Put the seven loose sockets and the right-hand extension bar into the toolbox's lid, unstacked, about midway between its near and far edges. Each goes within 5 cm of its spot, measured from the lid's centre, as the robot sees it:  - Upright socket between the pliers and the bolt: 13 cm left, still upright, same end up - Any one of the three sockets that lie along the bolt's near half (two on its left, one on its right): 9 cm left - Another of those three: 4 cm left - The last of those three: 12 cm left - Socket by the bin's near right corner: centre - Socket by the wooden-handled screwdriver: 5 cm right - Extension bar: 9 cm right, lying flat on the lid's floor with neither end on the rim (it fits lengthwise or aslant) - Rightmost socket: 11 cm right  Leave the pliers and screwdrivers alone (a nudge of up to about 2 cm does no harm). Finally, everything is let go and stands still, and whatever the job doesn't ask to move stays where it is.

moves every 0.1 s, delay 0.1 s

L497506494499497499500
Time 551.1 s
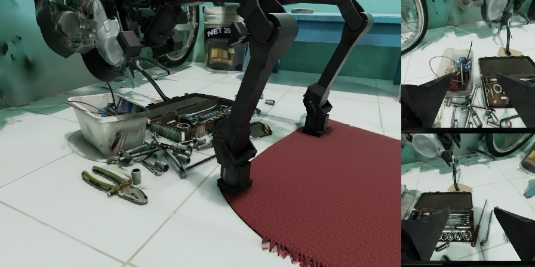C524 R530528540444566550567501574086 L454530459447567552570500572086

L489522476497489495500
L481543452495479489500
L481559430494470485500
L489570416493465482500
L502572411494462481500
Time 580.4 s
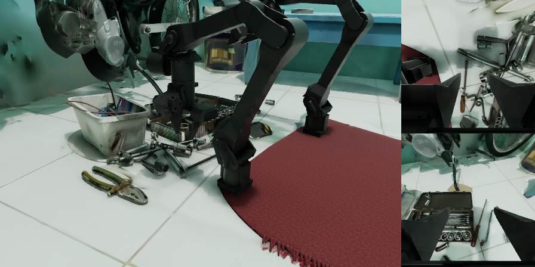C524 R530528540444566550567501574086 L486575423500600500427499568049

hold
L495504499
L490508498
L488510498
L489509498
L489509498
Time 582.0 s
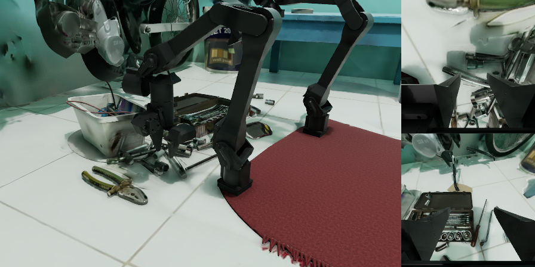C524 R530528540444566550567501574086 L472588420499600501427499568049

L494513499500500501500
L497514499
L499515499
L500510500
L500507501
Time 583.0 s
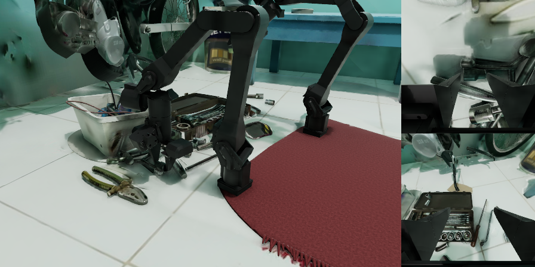C524 R530528540444566550567501574086 L471597420499600501427498568037

L500500500500500500464
L500500500500500500466
L500500499500500500466
L500500500500500500466
L501495500
L501488500
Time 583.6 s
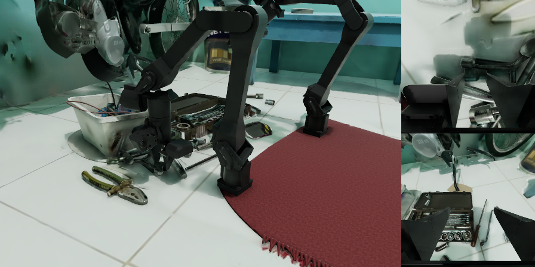C524 R530528540444566550567501574086 L471596420499600501427498568035

L499485500
L500489499
L501489500
L504487500
L504485501
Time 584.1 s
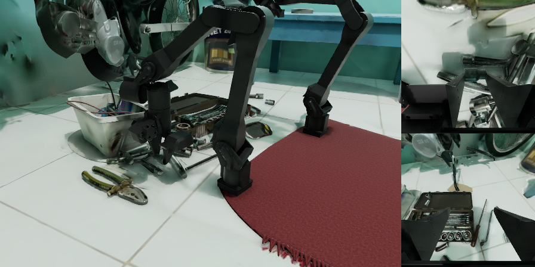C524 R530528540444566550567501574086 L471590420499600501427499568035

L504486501
L504485501
L503491501
L504492501
L505489501
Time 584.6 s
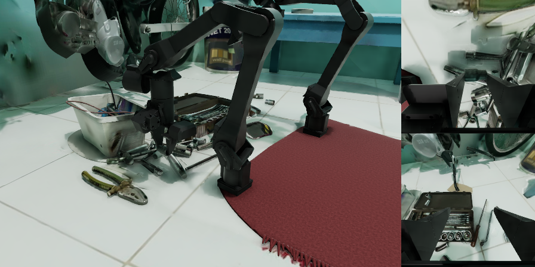C524 R530528540444566550567501574086 L473584420499600501427499568035

L506486501
L506486501
L506486501
L504491501
L504491501
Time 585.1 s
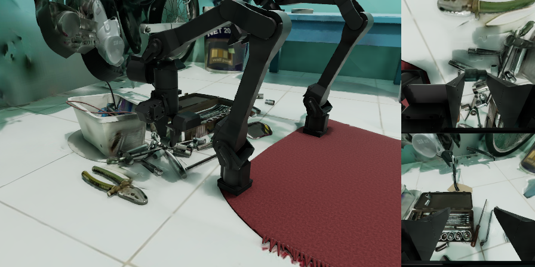C524 R530528540444566550567501574086 L476578421499600500427499568035

L505489501
L507486501
L507486501
L507486501
L504492501
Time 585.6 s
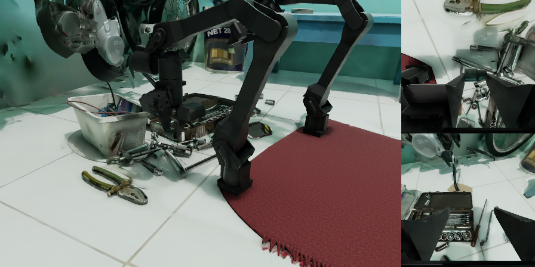C524 R530528540444566550567501574086 L479572421499600500427499568035

L504492501
L506489501
L507486501
L507487501
L507487501501500500490
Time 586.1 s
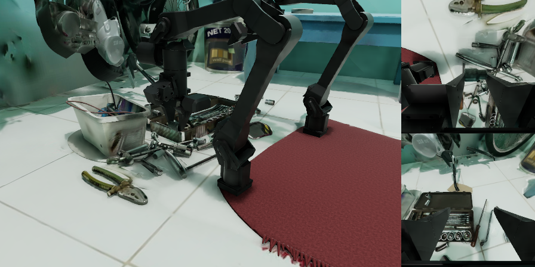C524 R530528540444566550567501574086 L482567422499600500427499568035

L504492501
L501496501
hold
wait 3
L498499503
L492497510501501501490
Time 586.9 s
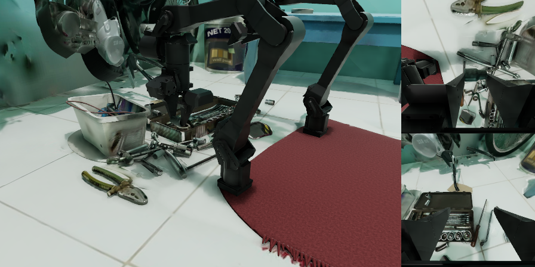C524 R530528540444566550567501574086 L483565422498600501427498568035

L484493521502503502490
L476491533503504504490
L471490544504505504490
L468491554505506505490
L467494564506507505490
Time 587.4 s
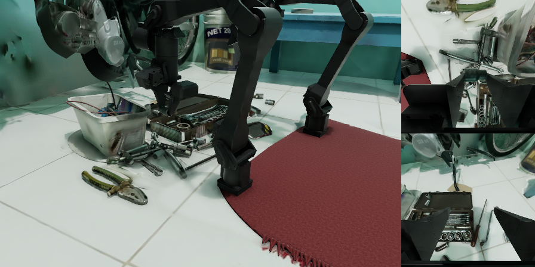C524 R530528540444566550567501574086 L470561440493600506433491573035

L469498573506507505490
L473502580506508505490
L479507584507508505490
L485511584508507505490
L492515583508507504490
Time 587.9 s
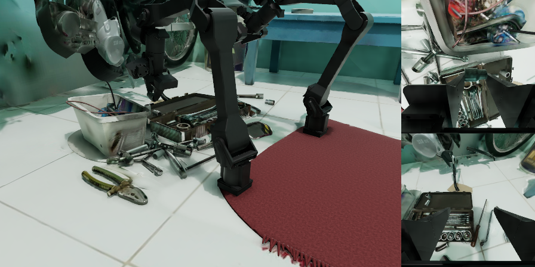C524 R530528540444566550567501574086 L457564480486597519444477579035

L498519578507507503490
L504521571506507503490
L507520561506506502490
L508517550505505502490
L507513536504503501490
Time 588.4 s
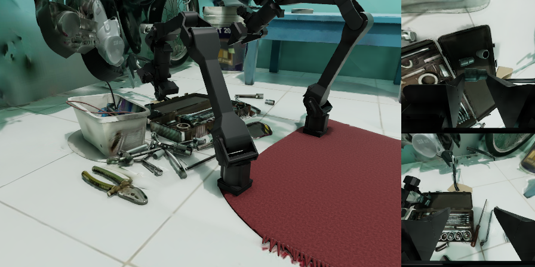C524 R530528540444566550567501574086 L458575513484594530454466582035

L505509521
L502503508
hold
hold
hold
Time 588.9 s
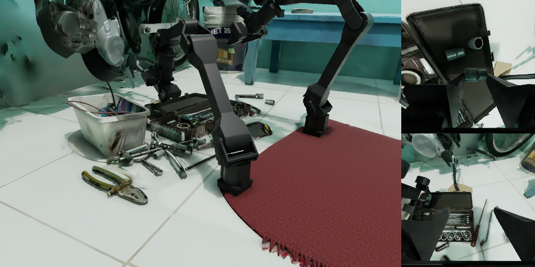C524 R530528540444566550567501574086 L460577518484593532455465582034

hold
L498504502
L494510503498500500490
L494510504
L496511503497501499490
L497513502497500499490
L497512501
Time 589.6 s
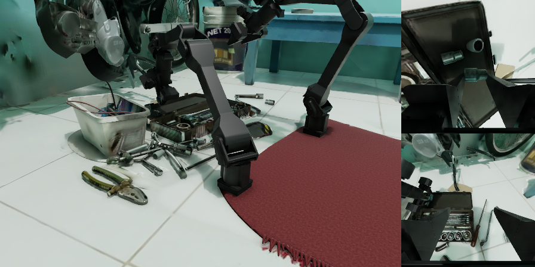C524 R530528540444566550567501574086 L457582519486595528455468583034

L499512500
L499511500
L500511500
L500509500
L500507500
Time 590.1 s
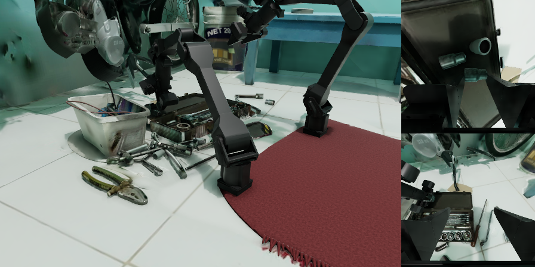C524 R530528540444566550567501574086 L457587519486595528455468583034

L500504500
L500503500499501500514
L500502500499501500512
L500501500500500500511
hold
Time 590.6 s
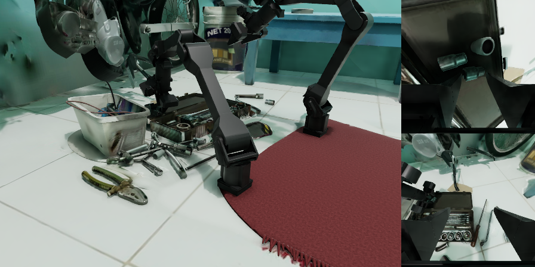C524 R530528540444566550567501574086 L457588520486595528455469584047

hold
hold
hold
hold
L500494499
L501488499
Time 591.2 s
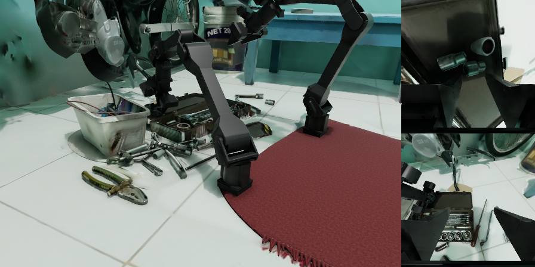C524 R530528540444566550567501574086 L457588520486595528455469584044

L500485500
L500488500
L501490499501500500483
L503488498502500501483
L505486498504500501493
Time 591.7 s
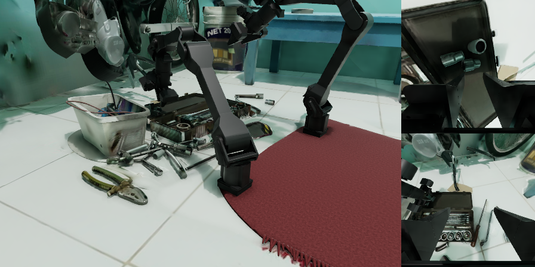C524 R530528540444566550567501574086 L457582519485595529455468583019

L507487497504500501508
L505493498
L501498499
hold
hold
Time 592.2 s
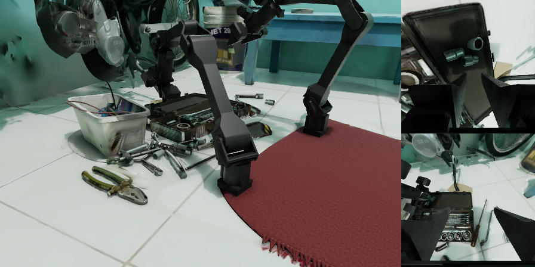C524 R530528540444566550567501574086 L459579518484593532455464582028

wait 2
L500499499
L501497495500499500500
L499493488500498501500
L499490482500497501500
L499488476500495501500
L501487470500494501500
L502486466500494501500
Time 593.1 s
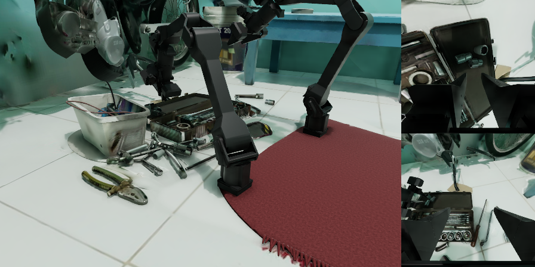C524 R530528540444566550567501574086 L459573509481593531451464579028

L503486461500494501500
L504489456500493502500
L506491452501492502500
L508495449500492502500
L510499448500492502500
